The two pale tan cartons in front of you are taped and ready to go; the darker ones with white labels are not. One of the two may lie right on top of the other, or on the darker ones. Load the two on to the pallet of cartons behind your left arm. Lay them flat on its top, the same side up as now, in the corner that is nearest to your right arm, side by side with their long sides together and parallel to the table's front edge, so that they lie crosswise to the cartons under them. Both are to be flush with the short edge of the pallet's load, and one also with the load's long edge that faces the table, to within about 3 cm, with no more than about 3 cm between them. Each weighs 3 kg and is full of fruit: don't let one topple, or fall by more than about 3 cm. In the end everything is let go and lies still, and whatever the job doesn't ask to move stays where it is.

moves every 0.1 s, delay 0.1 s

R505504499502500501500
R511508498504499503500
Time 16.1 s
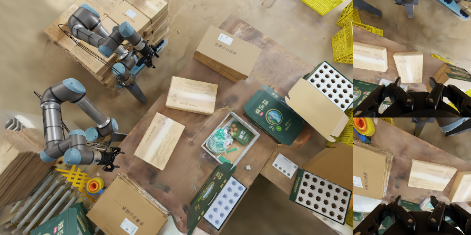C581 R412742218546587485529501596087 L464742393547587484528502596088

R527520497508498507500
R541530496512498512500
R559544497514498516500
R572555498516498520500
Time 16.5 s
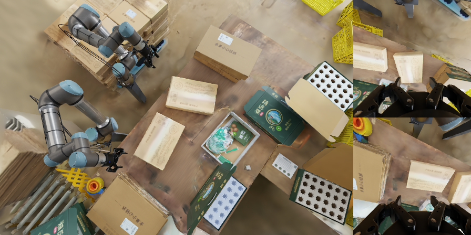C581 R417746218542590491528497596087 L464742393547587484528502596088

R582563500515499522500
R587567502514500524500
R590570503512501524500
R590572505510502523500
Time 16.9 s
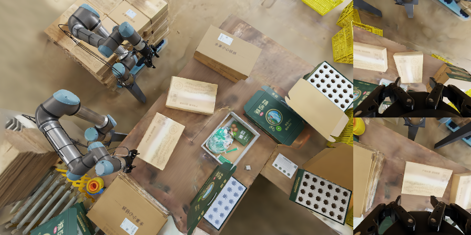C581 R435760217526597504528489595087 L464742393547587484528502596088

R590574506508503523500
R589575508507504522500
R588576509505504521500
R586577511504505520500
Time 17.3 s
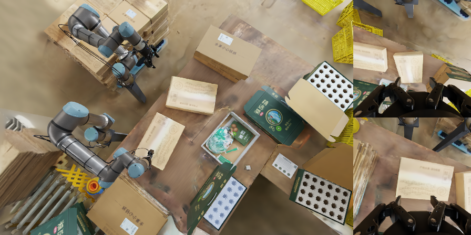C581 R457777218507599511533487594087 L464742393547587484528502596088

R585579512502505519500
R584580512501505518500
R583581513500506516500
R582582513499506515500
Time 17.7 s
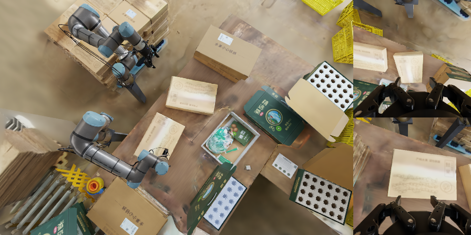C581 R477795220492599513538491592087 L464742393547587484528502596088

R576578513498506513500
R570574513498505511500
R555560511498504509500
R542548510498503507500
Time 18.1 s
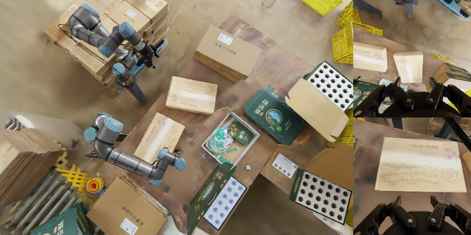C581 R496813223481597513543496590087 L464742393547587484528502596088

R527532507498502504500
R516520504499501503500
R508511502
R504506501
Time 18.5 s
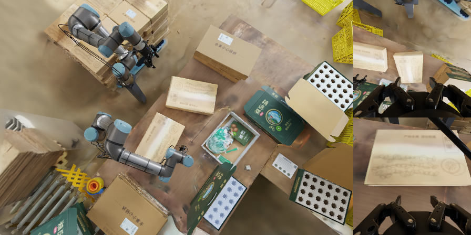C581 R504822225477597512545499589087 L464742393547587484528502596088

R502503501
R501502501
hold
hold
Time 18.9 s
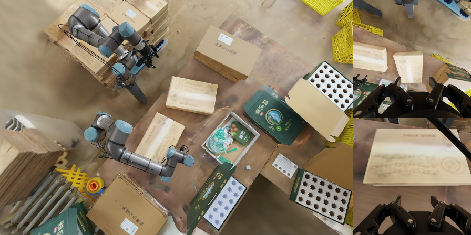C581 R505823225477596512545500589087 L464742393547587484528502596088

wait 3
R499506500
R498512500
R497528501
R496542501
R493551503
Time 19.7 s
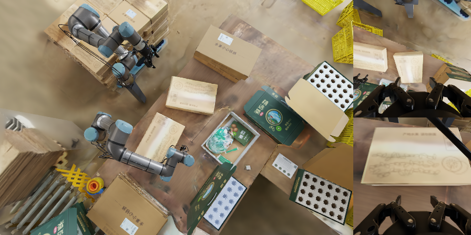C581 R504826226477596512545500589087 L464742393547587484528502596088

R489556505
R483545508
R477534512
R475520513
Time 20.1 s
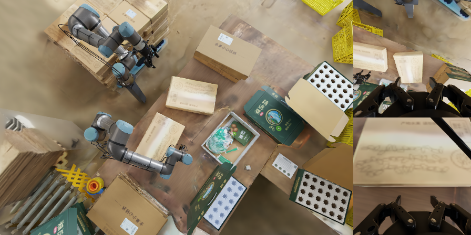C581 R502838227476596512545500589087 L464742393547587484528502596088

R475508514
R474501515
R474498516
R471496519
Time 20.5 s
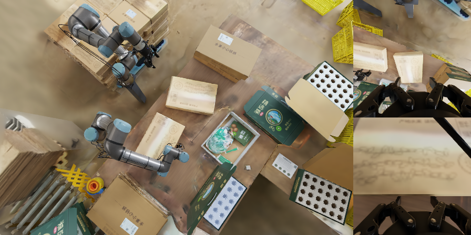C581 R496842230476596512545500589087 L464742393547587484528502596088

R466495523
R463496526
R459497528
R457497530
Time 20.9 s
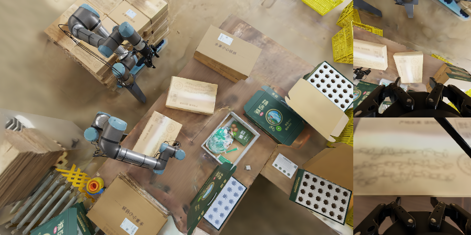C581 R489841234477596512545500589087 L464742393547587484528502596088

R455498531
R454498532
R454498532
R454498532
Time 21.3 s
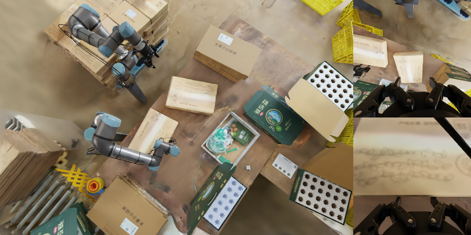C581 R479841241477597512545500589087 L464742393547587484528502596088

R454498532
R454499532
R454499532
R454499532
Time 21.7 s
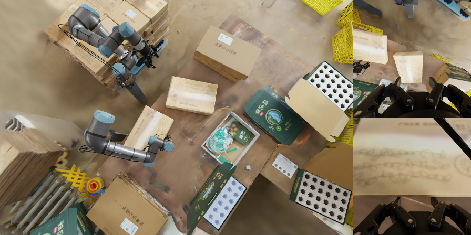C581 R468841249477597512545500589087 L464742393547587484528502596088

R454499532
R456499530
R459499528
R465499524
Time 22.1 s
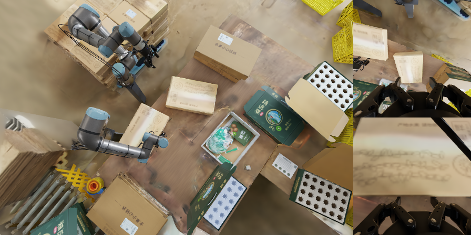C581 R458840256477597512545500589087 L464742393547587484528502596088

R470499521
R477499516
R483499512
R492499506
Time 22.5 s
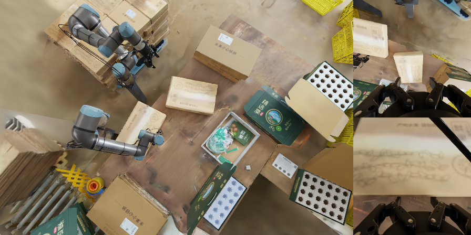C581 R450840261477597512545500589087 L464742393547587484528502596088

R500499501
R511499495
R520500491
R523500489
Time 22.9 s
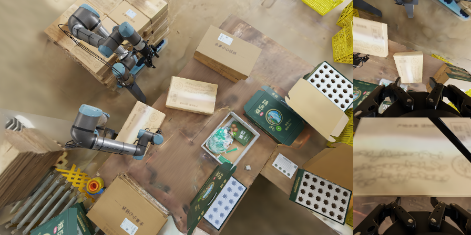C581 R450840261476596512545500589087 L464742393547587484528502596088

R522500489
R516500491
R510500494
R505500496
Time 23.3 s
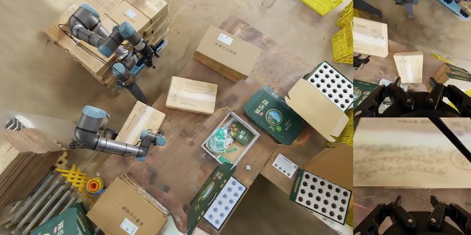C581 R455840259476596512545500589087 L464742393547587484528502596088

R503500498
hold
hold
hold
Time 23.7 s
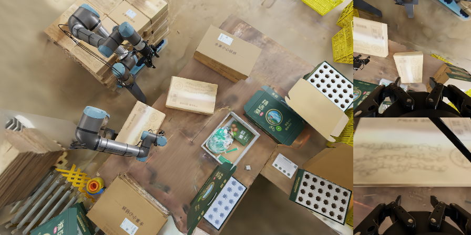C581 R456840258476596512545500589087 L464742393547587484528502596088

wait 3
R498495495500502499500
R496490489499503499500
R491477474499507499500
R486464460498510498500
R475451444498515498500
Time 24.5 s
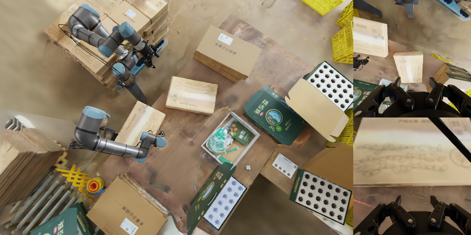C581 R455837254478597512548500588087 L464742393547587484528502596088

R466441433498518498500
R451438429498522500500
R439438428498524501500
R423445434498527503500
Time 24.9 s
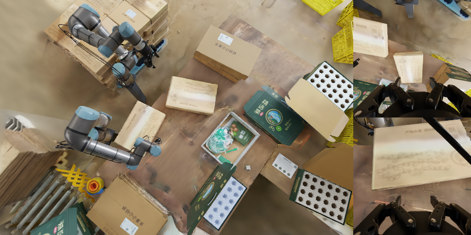C581 R448825240480597514559501581087 L464742393547587484528502596088

R411451441499528505500
R400462451500530507500
R393470460501531508500
R387478468502533509500
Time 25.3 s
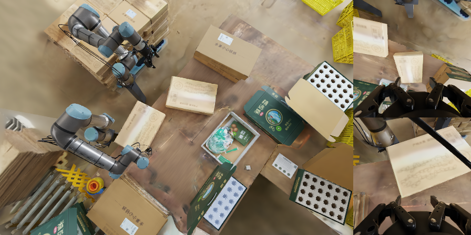C581 R428813225480597517576504565087 L464742393547587484528502596088

R384484474502534510500
R382488478503535510500 L497504495501501501500
R382491481503536509500 L495508489503502502500
R382490482502537508500 L487520474507506503500
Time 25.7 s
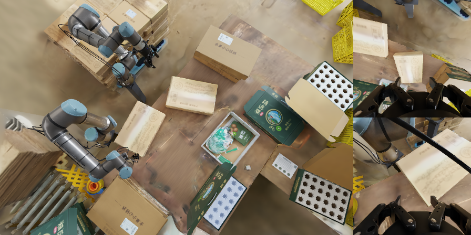C581 R401808217479595524590510542087 L464742393547587484528502596088

R382490482502538507500 L480531461511509505500
R383487481500539506500 L471542446516513505500
R384485480499540505500 L463551434519516505500
R385481480497540504500 L456557426523518503500
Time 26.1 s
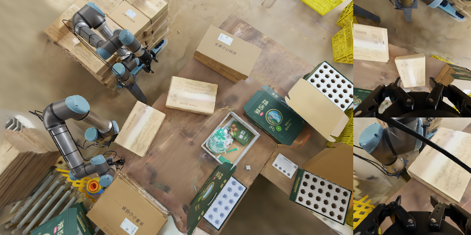C581 R372806212482593532598515512087 L460749385542590489535496594088

R385478480496540504500 L451561420525520502500
R385475482495540504500 L446563419526521499500
R385473484494539504500 L442564419527521496500
R384472489493539505500 L437564421527521493500
